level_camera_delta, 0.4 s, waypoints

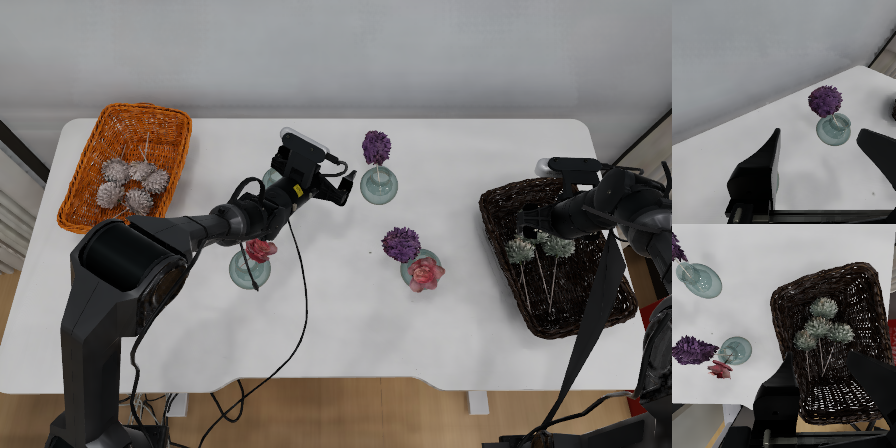R 356 735 343, -6 96 26, 100 6 -2, 69. L -6 763 485, 47 48 74, 85 -1 -53, 99. Camera 907, 1 90 43, 100 -1 0

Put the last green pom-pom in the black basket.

R501494502504500498501 L500500500500501500501
